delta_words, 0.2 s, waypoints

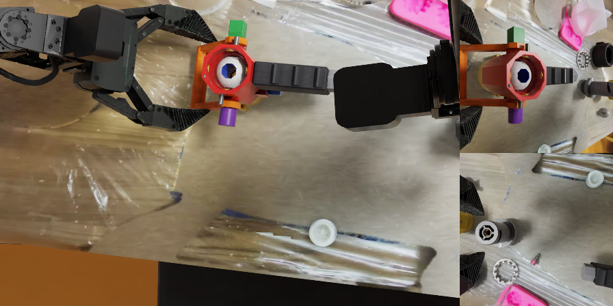R 58 793 100, 1 100 -1, -6 1 100, 50. L -241 871 168, 69 72 -8, -12 0 -99, 78. Camera 901, -25 96 9, 97 25 0

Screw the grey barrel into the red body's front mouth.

R down 15 cw 1 open 1 L right 0 close 41
